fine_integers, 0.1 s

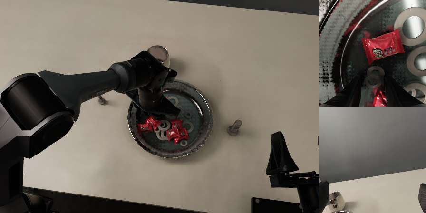R 180 -257 249, 98 20 4, 20 -93 -31, 100. L 301 46 15, -1 1 -100, -33 -94 -1, 27. Camera -13 -19 741, 42 6 -91, 13 -99 0
18032,-25716,24864,-19486,1066,-19677,9980,30121,4629,1499,-30872,5272,164,2699

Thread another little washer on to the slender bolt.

18033,-25718,24867,-19484,1058,-19692,9980,30092,4721,1099,-30875,5272,159,2044
